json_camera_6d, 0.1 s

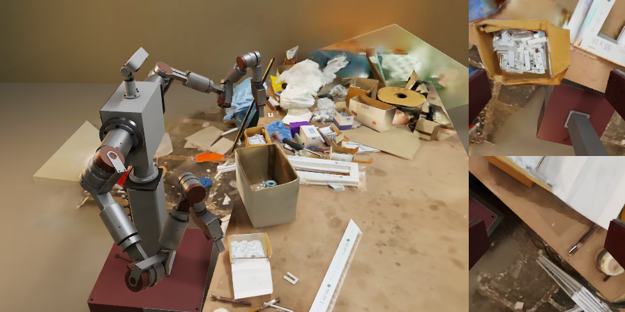R -72 323 1538, 29 80 53, 54 32 -78, 84. L 135 -237 2180, 10 82 56, 18 54 -82, 83. Camera 1311, 0 -83 -56
{"right": {"position": [-0.072, 0.323, 1.538], "rotation": [0.788, -0.512, 0.342, 0.543, 0.316, -0.778], "gripper": 0.084}, "left": {"position": [0.135, -0.237, 2.180], "rotation": [0.978, -0.185, 0.097, 0.183, 0.536, -0.824], "gripper": 0.083}}

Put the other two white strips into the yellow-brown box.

{"right": {"position": [-0.072, 0.323, 1.538], "rotation": [0.788, -0.512, 0.342, 0.543, 0.315, -0.778], "gripper": 0.084}, "left": {"position": [0.165, -0.184, 2.111], "rotation": [0.967, -0.206, 0.152, 0.234, 0.470, -0.851], "gripper": 0.083}}
